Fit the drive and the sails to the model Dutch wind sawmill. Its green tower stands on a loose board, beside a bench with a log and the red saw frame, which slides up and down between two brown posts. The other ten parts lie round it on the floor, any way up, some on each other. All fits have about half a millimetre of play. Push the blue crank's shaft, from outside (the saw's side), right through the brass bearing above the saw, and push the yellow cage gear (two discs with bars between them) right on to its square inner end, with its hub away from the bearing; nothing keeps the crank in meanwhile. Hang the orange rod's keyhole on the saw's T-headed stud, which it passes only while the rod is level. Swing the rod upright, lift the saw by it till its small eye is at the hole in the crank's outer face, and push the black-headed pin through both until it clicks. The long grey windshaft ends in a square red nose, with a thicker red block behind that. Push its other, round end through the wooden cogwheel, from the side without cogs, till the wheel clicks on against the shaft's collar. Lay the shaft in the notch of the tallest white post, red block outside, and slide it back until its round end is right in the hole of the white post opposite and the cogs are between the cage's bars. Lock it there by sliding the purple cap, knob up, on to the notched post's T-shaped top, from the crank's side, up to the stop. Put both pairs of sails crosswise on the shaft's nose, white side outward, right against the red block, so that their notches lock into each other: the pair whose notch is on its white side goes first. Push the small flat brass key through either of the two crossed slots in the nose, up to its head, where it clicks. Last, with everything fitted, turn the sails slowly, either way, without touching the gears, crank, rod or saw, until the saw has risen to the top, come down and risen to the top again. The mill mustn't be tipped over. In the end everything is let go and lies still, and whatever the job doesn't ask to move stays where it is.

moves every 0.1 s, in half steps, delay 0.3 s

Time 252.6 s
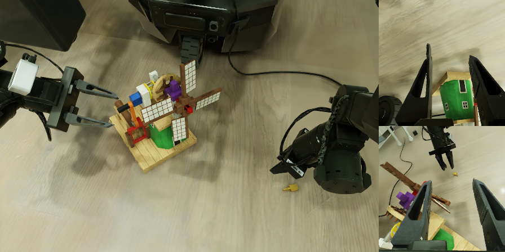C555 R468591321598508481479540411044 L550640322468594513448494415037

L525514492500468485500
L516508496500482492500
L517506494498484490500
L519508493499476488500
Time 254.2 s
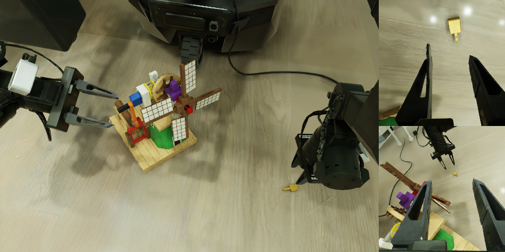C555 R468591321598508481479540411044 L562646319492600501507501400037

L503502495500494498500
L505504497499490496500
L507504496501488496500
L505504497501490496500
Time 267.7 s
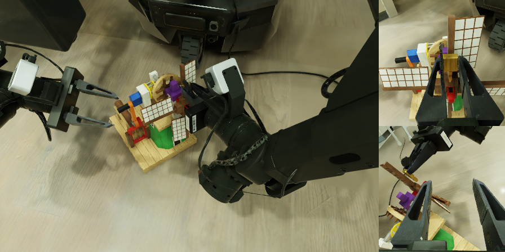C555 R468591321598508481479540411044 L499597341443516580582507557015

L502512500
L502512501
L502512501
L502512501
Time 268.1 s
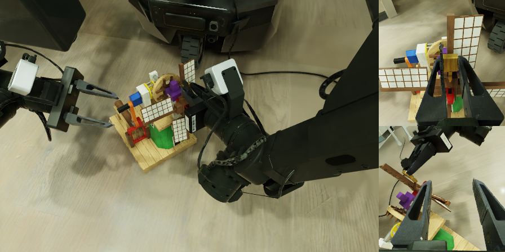C555 R468591321598508481479540411044 L499597341443515581582507557015

L502512501
L502512501
L502512501
L502512501
L504512501
L502512501
L502512501
L502512501
L502514500497500497490
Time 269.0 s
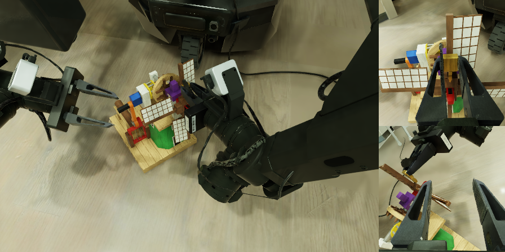C555 R468591321598508481479540411044 L499597341443515581582507557015

L502518500495500495490
L504520499495500495490
L503522497493500496490
L503524497490500494490
L503528495490500494490
L503530495490502494490
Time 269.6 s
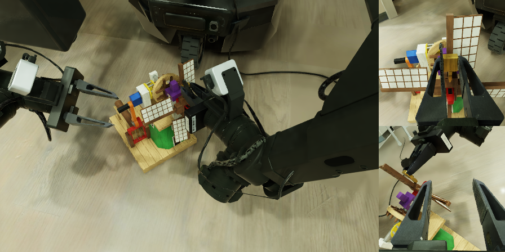C555 R468591321598508481479540411044 L499597341443515580582507557015

L503532495490502494490
L501518498
L502508500
L504510501
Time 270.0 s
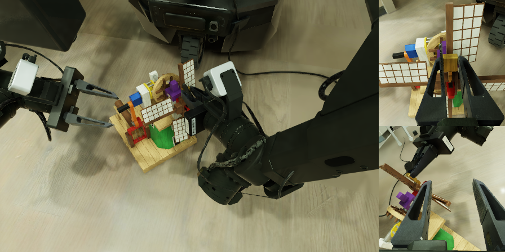C555 R468591321598508481479540411044 L498601340443521580582508557015

L504512501
L504514499
L504514499
L504516499
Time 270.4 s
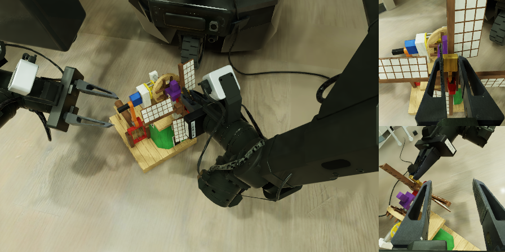C555 R468591321598508481479540411044 L499601340443520580582507557015

L502512500
L501512498
L501512498
L501514498
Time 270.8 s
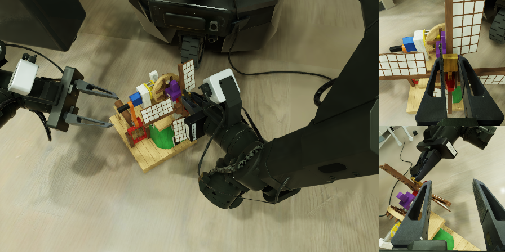C555 R468591321598508481479540411044 L499603340443520580582507556015

L501514498
L502512500
L501512498
L501514498
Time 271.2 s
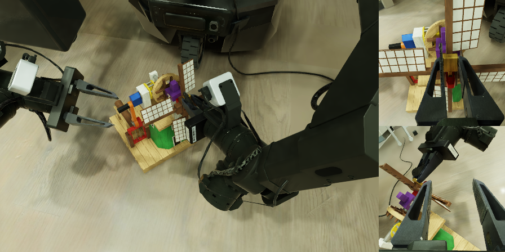C555 R468591321598508481479540411044 L499604340443520580582507556015

L501514498
L501512498
L501512498
L501514498
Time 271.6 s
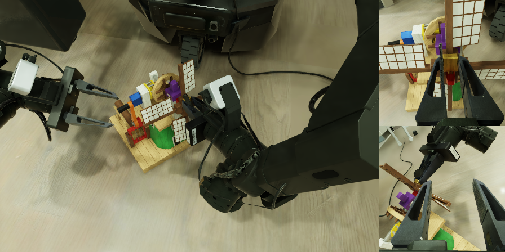C555 R468591321598508481479540411044 L499605340444520580582507556015

L501518498
L501518498
L501516498
L501516498
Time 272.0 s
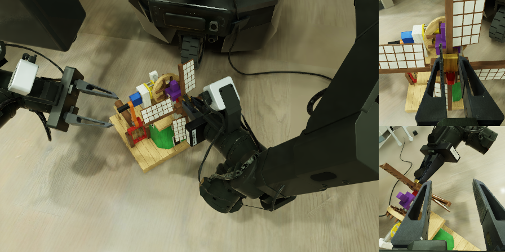C555 R468591321598508481479540411044 L499605340443519580582506556015

L501516498
L501516498
L501516498
L501516498
L501516498
L501518498
L501520498
L501520498
L501520498
L501520498496500499514
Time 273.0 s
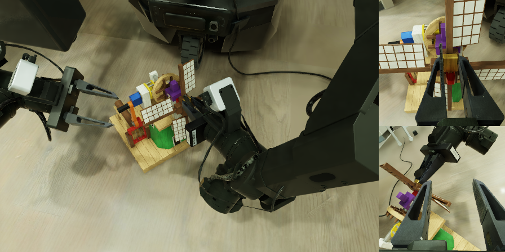C555 R468591321598508481479540411044 L499605340443518580582506557015

L501520498496500499512
L501518498496498499508
L503502497
L503498495
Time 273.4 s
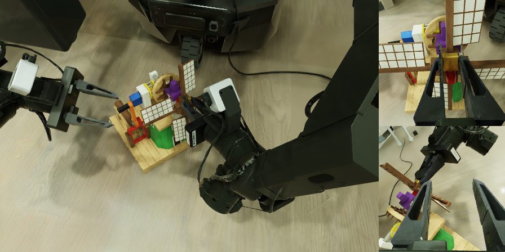C555 R468591321598508481479540411044 L499608339443520580582507556025

hold
hold
hold
hold
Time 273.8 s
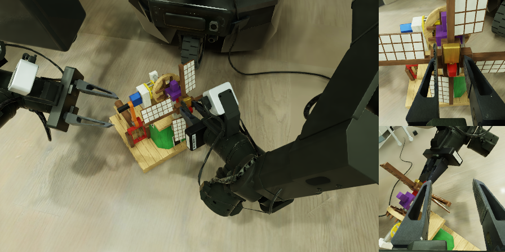C555 R468591321598508481479540411044 L499609339443521579582508557026

hold
L503498497
L506498492
L512496483
L515494478
L515496476
L512490474500500500474
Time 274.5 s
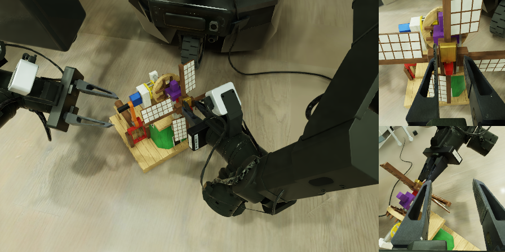C555 R468591321598508481479540411044 L501608338444520580582507556026

L512484472502500500474
L494474485502498500488
L479468499502498500500
L465464517504500501500
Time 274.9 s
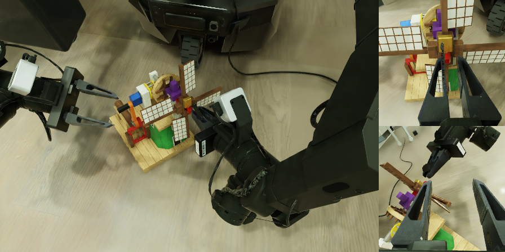C555 R468591321598508481479540411044 L504606334444520580583506556000

L458464531506502500500
L468476529
L482486519
L488494511
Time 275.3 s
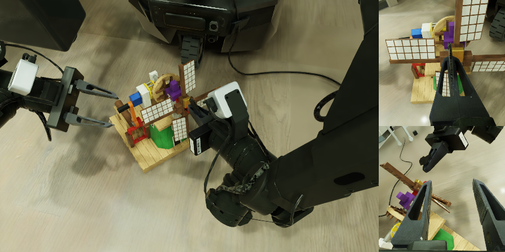C555 R468591321598508481479540411044 L499600335443519580582504557000

L488494511
L490494511
L490496511
L492496508
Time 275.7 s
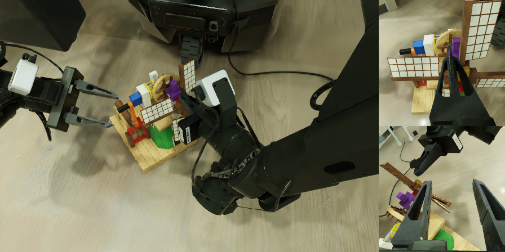C555 R468591321598508481479540411044 L496599338443518580582504557000

L493496506
L493498506
L494498508
L492498510
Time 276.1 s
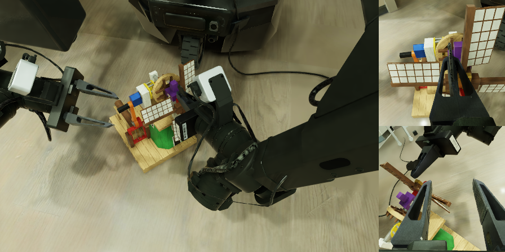C555 R468591321598508481479540411044 L495598339443518580582504557000

L492498510
L492500508
L494500510
L492500510
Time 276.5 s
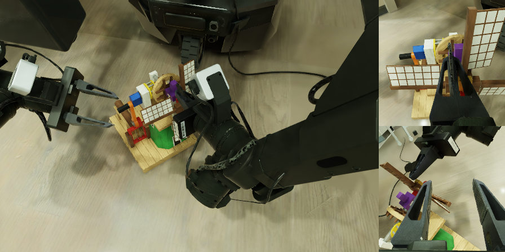C555 R468591321598508481479540411044 L494598340443518580582504557000

L494498510
L494498508
L494500510
L494500510
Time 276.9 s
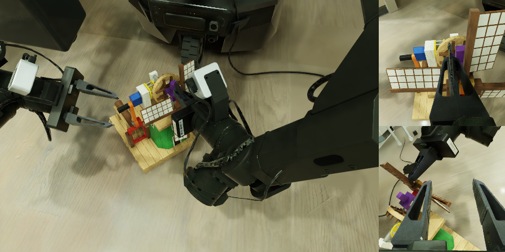C555 R468591321598508481479540411044 L493598340443518580582505557000

L496500509
L497498505
L497498503
L497498503
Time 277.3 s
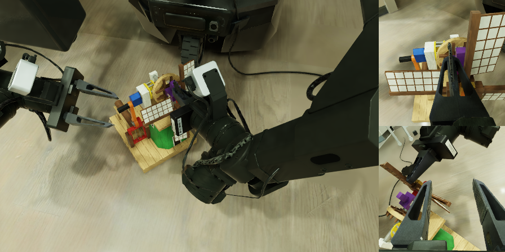C555 R468591321598508481479540411044 L493599341443518580582505557000

L497500503
hold
hold
hold
hold
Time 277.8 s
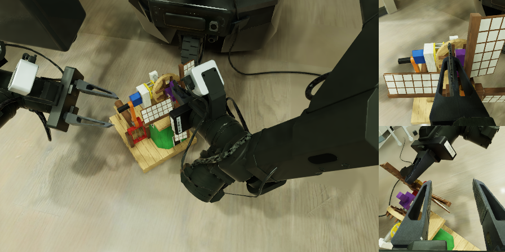C555 R468591321598508481479540411044 L493598342443518580582504557000

L502500501
L505498505
L507498504
L507498504
L506498500
L506498500
L509498502
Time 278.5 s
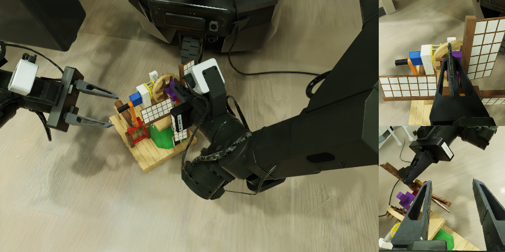C555 R468591321598508481479540411044 L493598343444518581582504557000

L509500502
L509500502
L506502500
L506502500
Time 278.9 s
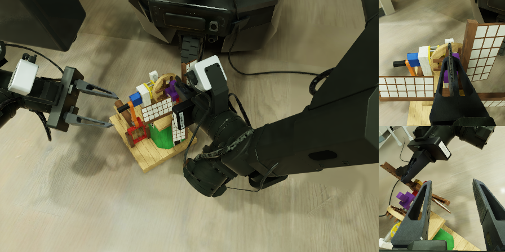C555 R468591321598508481479540411044 L494598344444518581582504556000

L508502500
L511502501
L511502501
L508502500
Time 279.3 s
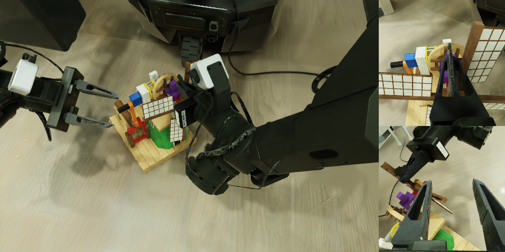C555 R468591321598508481479540411044 L495598345444518581583504556000

L508502500
L509502502
L511502501
L511502501
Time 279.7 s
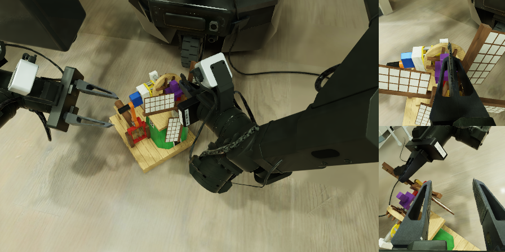C555 R468591321598508481479540411044 L496598346444518581583504556000

L506502500
L504500499
L503500497
L503500497
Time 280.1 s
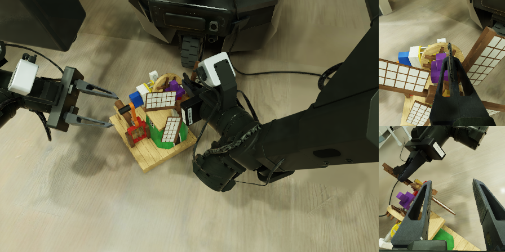C555 R468591321598508481479540411044 L497598346444518581582504556000

hold
hold
hold
hold
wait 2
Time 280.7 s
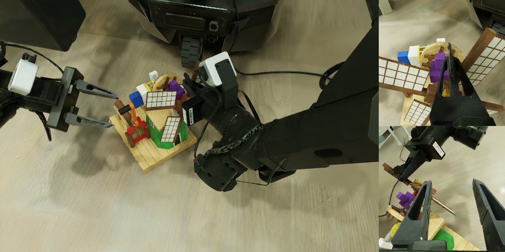C555 R468591321598508481479540411044 L498598346444518581582504557000

L507504504
L512506507
L517508510
L515506509
L515508509
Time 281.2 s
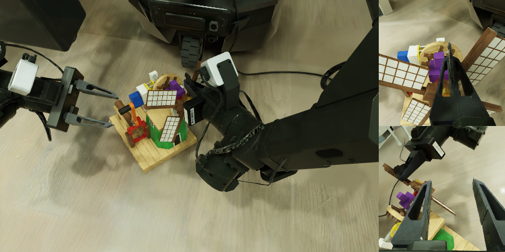C555 R468591321598508481479540411044 L499599347443518580582505557000

L515512509
L515514511
L513512509
L513514509
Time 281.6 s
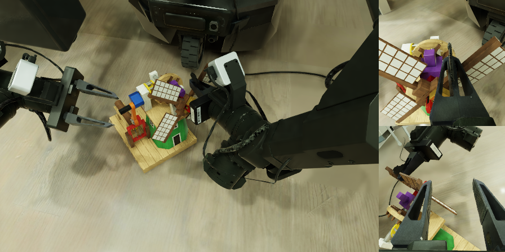C555 R468591321598508481479540411044 L502600348443518580582505557000

L512516507
L513520509
L510516508
L510516506
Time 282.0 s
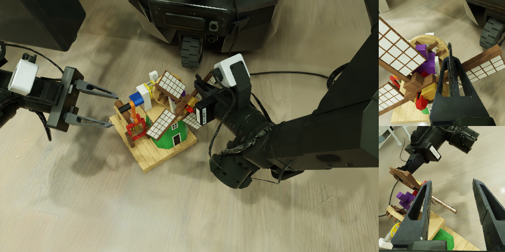C555 R468591321598508481479540411044 L504602349443518580582505557000

L509520504
L509522504
L509518504
L506518500
